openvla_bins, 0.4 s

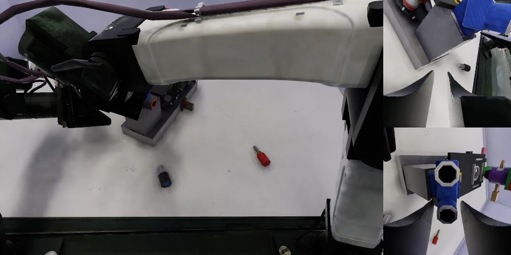R -108 -75 466, -18 -19 97, 35 -93 -12, 47. L -210 -23 533, 94 -8 35, 35 9 -93, 23. Camera 483, 3 -65 -76

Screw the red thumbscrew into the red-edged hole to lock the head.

133 133 106 128 128 130 132 128 128 128 128 128 128 67
